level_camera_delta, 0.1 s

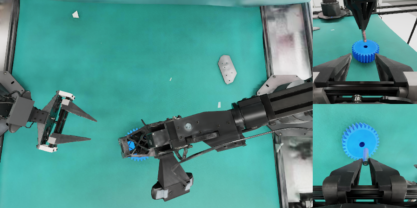R -6 566 5, -29 95 -7, -92 -30 -25, 11. L -151 569 39, 96 15 -25, -25 0 -97, 44. Camera 691, 5 98 18, 100 -5 0

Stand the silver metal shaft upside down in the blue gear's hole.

R501503499500500499489 L500500500500500500501
